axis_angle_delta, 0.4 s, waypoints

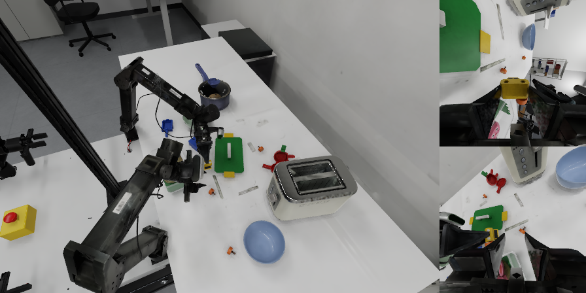R 222 -179 130, 65 2 -76, -37 -86 -35, 37. L 265 -95 100, -17 -87 -47, -9 -46 88, 54. Camera 123 -568 798, 24 58 -78, 92 -39 0

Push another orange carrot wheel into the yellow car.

right position: -1.4 -14.3 -6.2; rotation: -0.51 0.32 -0.80 22.5; gripper: 3.9
left position: 0.1 0.0 0.1; rotation: -0.18 -0.86 0.47 0.2; gripper: 1.4
